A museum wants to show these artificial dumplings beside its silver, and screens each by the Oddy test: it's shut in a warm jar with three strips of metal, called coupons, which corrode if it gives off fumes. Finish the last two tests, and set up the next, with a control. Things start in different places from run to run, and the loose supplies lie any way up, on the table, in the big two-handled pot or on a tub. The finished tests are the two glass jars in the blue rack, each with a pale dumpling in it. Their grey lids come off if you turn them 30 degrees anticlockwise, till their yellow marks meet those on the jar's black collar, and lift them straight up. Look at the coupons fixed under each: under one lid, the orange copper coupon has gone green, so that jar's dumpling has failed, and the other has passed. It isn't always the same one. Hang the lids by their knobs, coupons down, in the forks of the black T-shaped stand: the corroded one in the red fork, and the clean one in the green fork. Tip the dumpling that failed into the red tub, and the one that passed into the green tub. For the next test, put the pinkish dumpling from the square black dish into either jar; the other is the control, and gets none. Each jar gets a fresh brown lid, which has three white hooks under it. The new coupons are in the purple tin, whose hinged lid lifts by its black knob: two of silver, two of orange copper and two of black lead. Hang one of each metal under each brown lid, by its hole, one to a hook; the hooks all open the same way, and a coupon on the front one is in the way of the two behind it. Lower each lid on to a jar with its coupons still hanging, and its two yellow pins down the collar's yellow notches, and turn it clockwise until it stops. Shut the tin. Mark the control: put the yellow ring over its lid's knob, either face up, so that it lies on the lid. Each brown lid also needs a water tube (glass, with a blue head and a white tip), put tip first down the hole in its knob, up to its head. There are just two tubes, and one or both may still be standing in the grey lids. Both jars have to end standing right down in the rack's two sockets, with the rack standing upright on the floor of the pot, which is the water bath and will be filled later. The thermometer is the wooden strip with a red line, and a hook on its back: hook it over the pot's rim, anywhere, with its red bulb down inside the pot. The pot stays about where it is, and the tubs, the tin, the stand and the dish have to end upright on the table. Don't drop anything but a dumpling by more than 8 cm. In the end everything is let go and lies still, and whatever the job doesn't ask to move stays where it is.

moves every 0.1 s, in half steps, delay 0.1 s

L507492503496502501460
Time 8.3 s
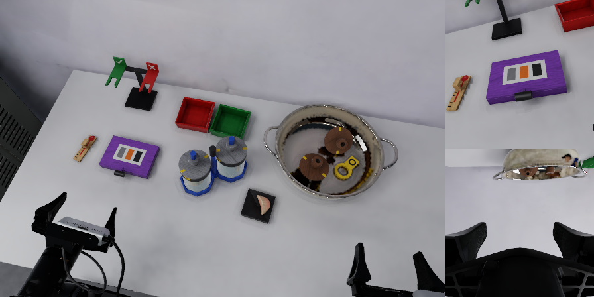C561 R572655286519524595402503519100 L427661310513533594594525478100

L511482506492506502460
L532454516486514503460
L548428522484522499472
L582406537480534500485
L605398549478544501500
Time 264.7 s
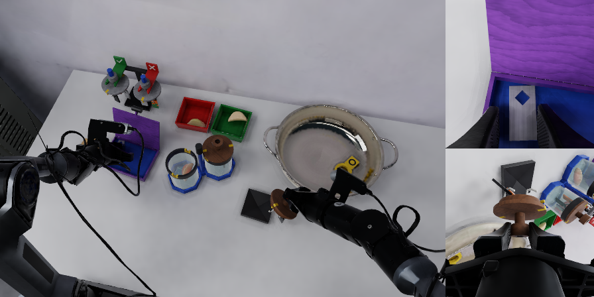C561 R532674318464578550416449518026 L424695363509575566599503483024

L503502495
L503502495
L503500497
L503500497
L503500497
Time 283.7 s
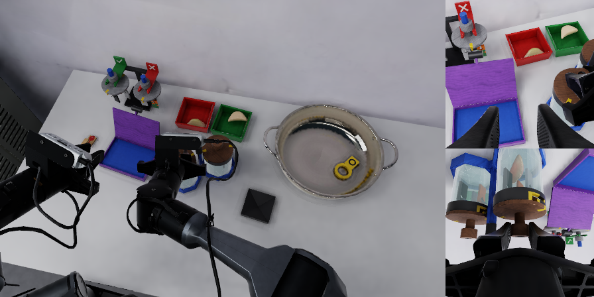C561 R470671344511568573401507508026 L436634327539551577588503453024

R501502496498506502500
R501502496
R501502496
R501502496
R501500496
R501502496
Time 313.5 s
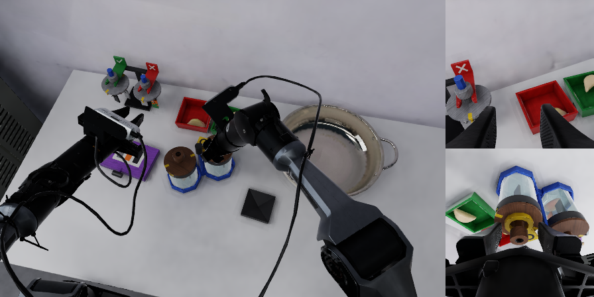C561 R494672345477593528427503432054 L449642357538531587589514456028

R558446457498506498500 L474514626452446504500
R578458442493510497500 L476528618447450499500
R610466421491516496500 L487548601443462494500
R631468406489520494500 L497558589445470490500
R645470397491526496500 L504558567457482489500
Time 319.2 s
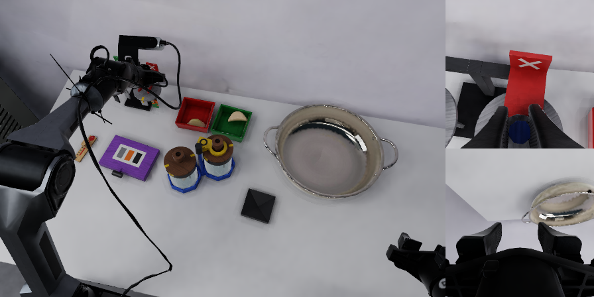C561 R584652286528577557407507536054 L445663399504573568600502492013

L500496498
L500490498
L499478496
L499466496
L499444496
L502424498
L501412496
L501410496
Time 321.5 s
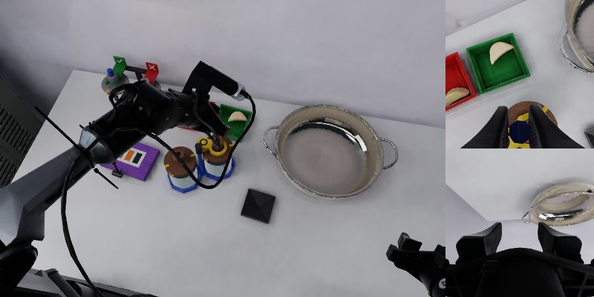C561 R584652286528577557407507536054 L494640352539576552578503438013

L509502496
L506492499
L504492499
L504492499
L504492499
L504492499
L504494499
L504494499
L502494500
L502494500
L500494500
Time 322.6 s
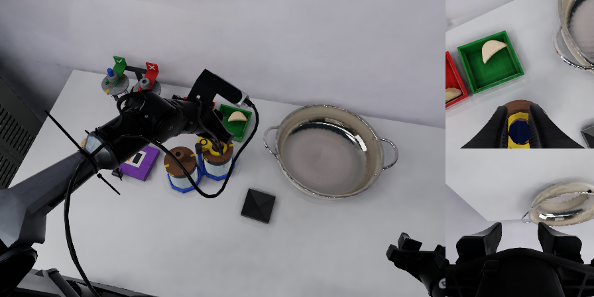C561 R584652286528577557407507536054 L495642351539576552578503437013

L500496500
hold
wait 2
L502506500
L506514501500498498490
L504514501
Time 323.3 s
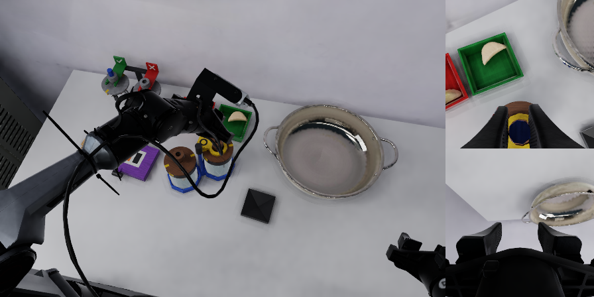C561 R584652286528577557407507536054 L495642351540575553578503437013

L502514500
L498516498
L498516498
L498516498
L497516497
L498514498
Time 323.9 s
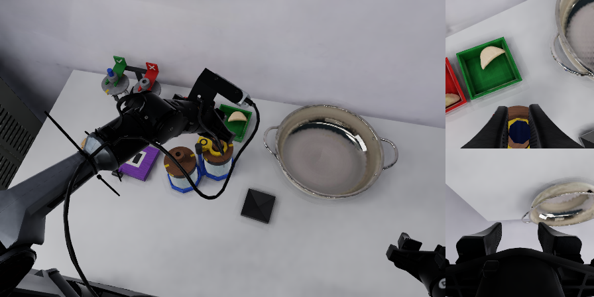C561 R584652286528577557407507536054 L496642351541574553578502437013

L500510500
L500506500
L500506500
L500504500
L498504502
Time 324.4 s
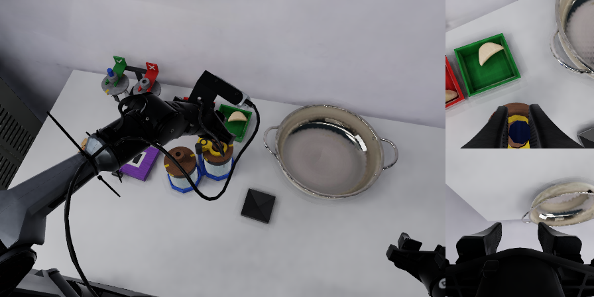C561 R584652286528577557407507536054 L496643351541575553578502438013

hold
hold
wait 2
L498506500502502500507
L498512502
L498516502
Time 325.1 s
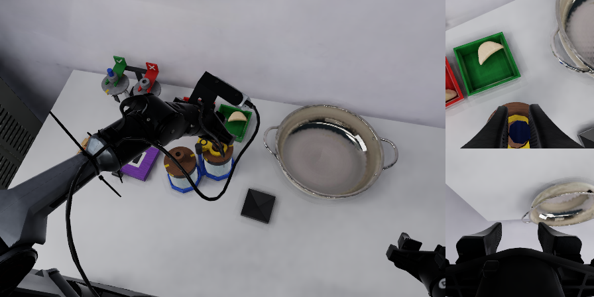C561 R584652286528577557407507536054 L496644351541575553578502437013

L500514502
L500518502
L500522500
L500518500
L500510500
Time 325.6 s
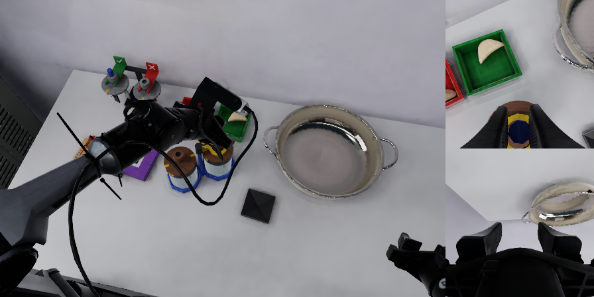C561 R584652286528577557407507536054 L496648351541574553577503437013

hold
hold
hold
L502514500
L502528500
L502540502
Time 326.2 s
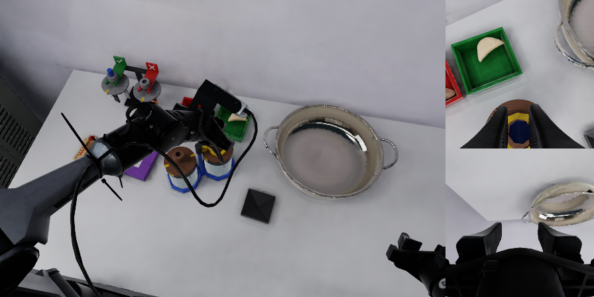C561 R584652286528577557407507536054 L496649351541574553577503437013

L502544502
L502540502
L502536502
L502528502
L502524502
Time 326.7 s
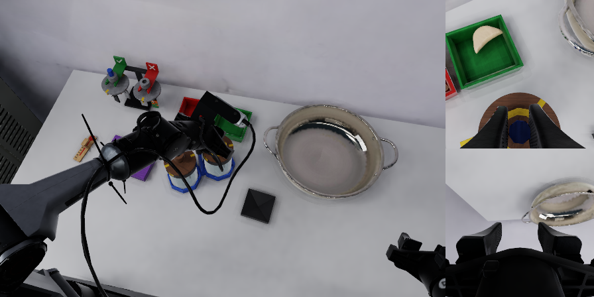C561 R584652286528577557407507536054 L496658351541575553577503437013

L502514500
L502506500
hold
hold
L500502500498498500514
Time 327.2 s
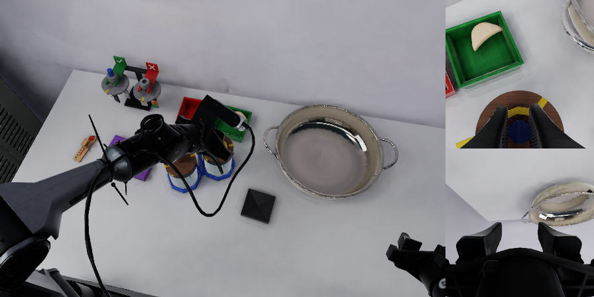C561 R585652286528577557407507536054 L496660351541574553577503437013

L500502500498498500512
L500500500500498500507
hold
hold
hold
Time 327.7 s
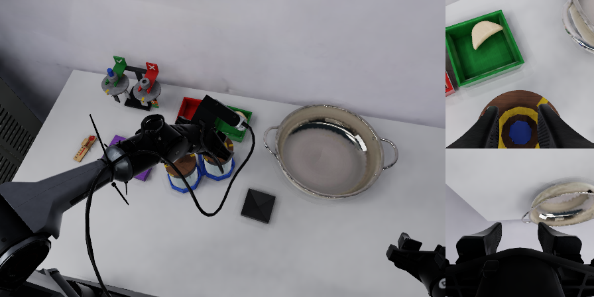C561 R585652286528577557407507536054 L496660351540575553578502438025

L499492494
L494486491
L486470481
L475454471
L464450467
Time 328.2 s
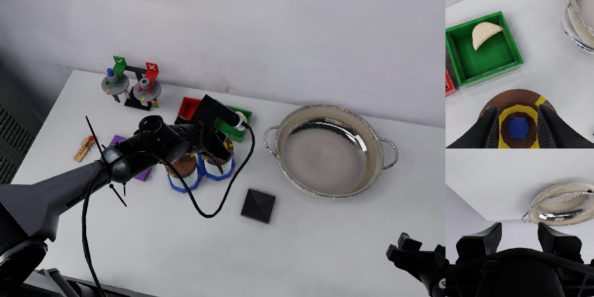C561 R585652286528577557407507536054 L495658350541574553578502438025

L459452470498498500500
L437460493498492502500
L415466514498486502500
L386476549498472500500
L366484570498464500500
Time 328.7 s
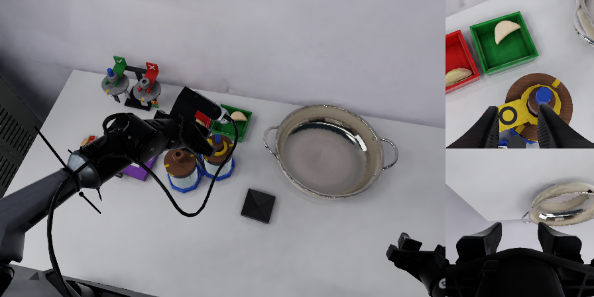C561 R585652286528577557407507536054 L482649351536574557582503443025

L356492589498454500500
L353492597498448500500
L355496607500444500500
L354502611500440500500
L355510613500440500500
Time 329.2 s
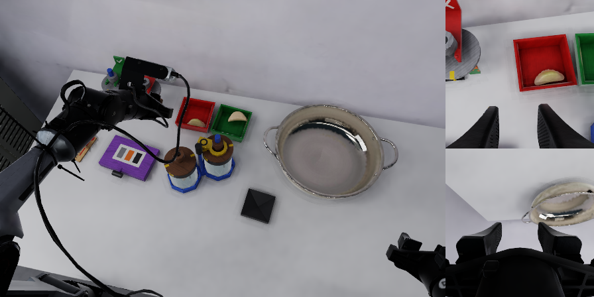C561 R585652286528577557407507536054 L455648368516574565596503473025

L355512615500442500500
L368516610500452500500
L383522603500460500500
L415528582498474500500
L438532565498482500500
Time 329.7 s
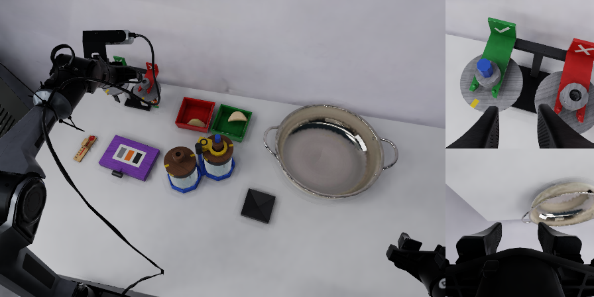C561 R585652286528577557407507536054 L429652391493573568600503507025

L465520536498490500500
L481508516500494500500
L491498506
L492494502
L492494502
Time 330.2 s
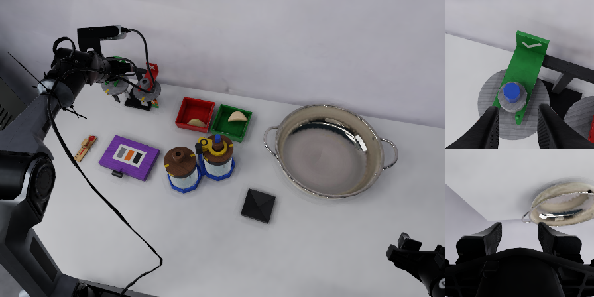C561 R585652286528577557407507536054 L424656397489574566599503513025

L493494504
L495494503
L496496501
hold
hold
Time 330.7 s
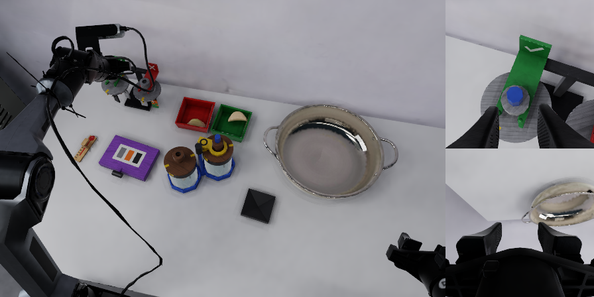C561 R585652286528577557407507536054 L424655397489574567599503513025

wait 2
L498510509500500500506
L496522519500500500506
L494532530
L495534536
L495530536
L497526533
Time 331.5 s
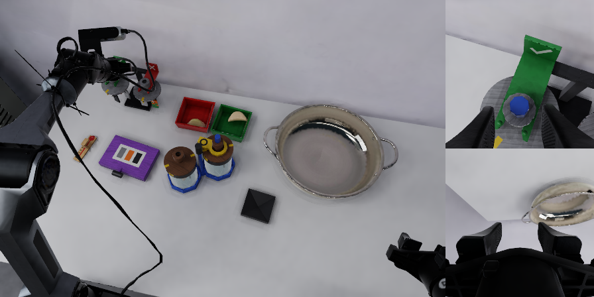C561 R585652286528577557407507536054 L422661401488575566599503514030

L499514525
L501504514
L504498507
L503496505
L503496505
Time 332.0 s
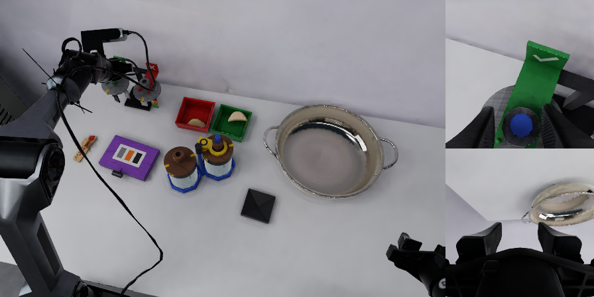C561 R585652286528577557407507536054 L422664403488575566599503514030

L503496505
L503498503
L503498503
hold
hold
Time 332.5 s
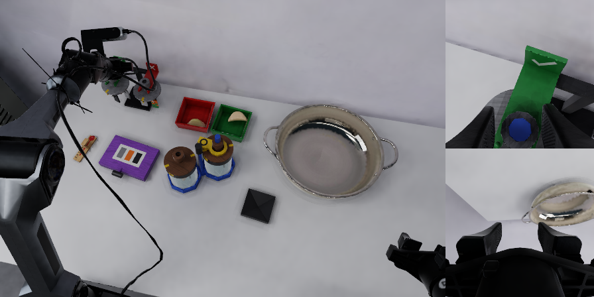C561 R585652286528577557407507536054 L422664404488574566599503514030

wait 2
L502500500500500500469
L502500500500500500469
L500500500500500500484
L500500500500500500488
L500500500500500500488
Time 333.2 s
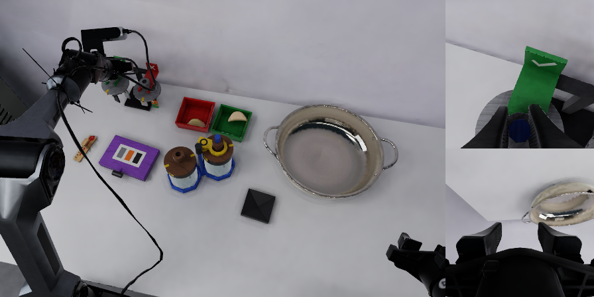C561 R585652286528577557407507536054 L422664404488574567599503514012

L500500500500500500488
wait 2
L500496500
L500494500
L502482498
L501474496
L501454494
L501438494
L500422492
